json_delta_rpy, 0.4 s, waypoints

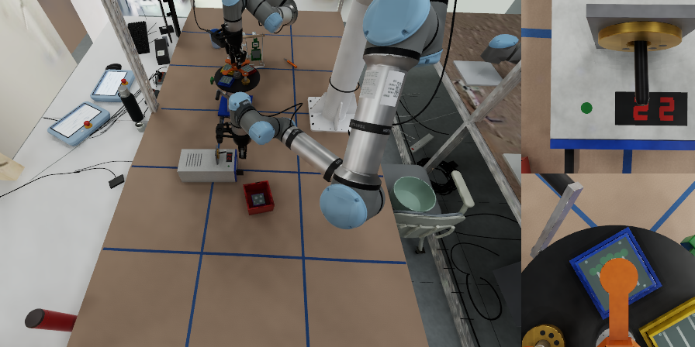R 519 -39 271, 0 0 -100, 68 -73 0, 44. L 461 409 125, 0 0 -100, 4 -100 0, 0. Camera 377 1107 1048, 1 -55 -83, -100 -3 1

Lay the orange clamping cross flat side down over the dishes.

{"right": {"position": {"x": -1.0, "y": -0.2, "z": -9.1}, "rotation": {"roll": -0.1, "pitch": 0.2, "yaw": 0.1}, "grip": 0.05}, "left": {"position": {"x": 0.0, "y": -0.2, "z": 0.2}}}
